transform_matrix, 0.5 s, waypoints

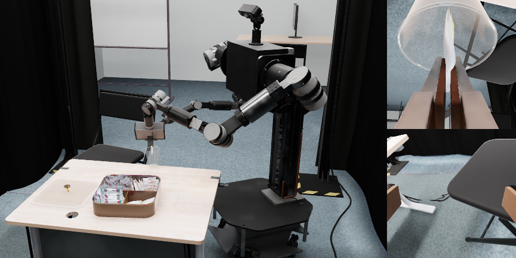R 473 -462 65, 93 1 -36, -11 -94 -32, 74. L 594 -64 116, -18 -54 -82, 95 -31 -1, 3. Base. Camera 1045 1794 894, -32 -88 -34, -94 34 0
right matrix: 0.345 -0.113 0.932 0.473 -0.343 -0.939 0.013 -0.462 0.874 -0.324 -0.362 0.065; gripper: 0.074
left matrix: 0.253 0.950 -0.184 0.594 0.779 -0.313 -0.544 -0.064 -0.574 -0.006 -0.819 0.116; gripper: 0.003
base: 0.000 0.000 0.000

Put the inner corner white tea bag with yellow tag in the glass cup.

left matrix: 0.253 0.950 -0.185 0.593 0.778 -0.314 -0.544 -0.064 -0.575 -0.006 -0.818 0.112; gripper: 0.000
